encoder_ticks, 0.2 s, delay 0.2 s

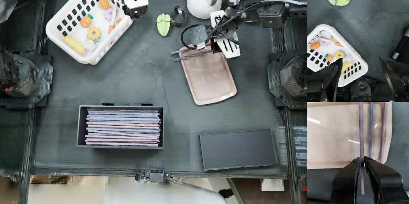R joints -22 -6 40 8 49 -42, 86 -183 70, -5 15 -99, 96 27 -1, 4. L joints 16 16 -33 0 106 -1, 116 65 280, 1 0 -100, -96 -27 -1, 61. Camera -250 -8 838, 21 3 -98, 1 -100 -3
1796,1976,2503,2144,2603,1576,4,2227,2235,1675,2047,3256,2038,61

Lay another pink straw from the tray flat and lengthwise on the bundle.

1796,1967,2493,2143,2613,1579,0,2227,2235,1675,2047,3256,2038,61
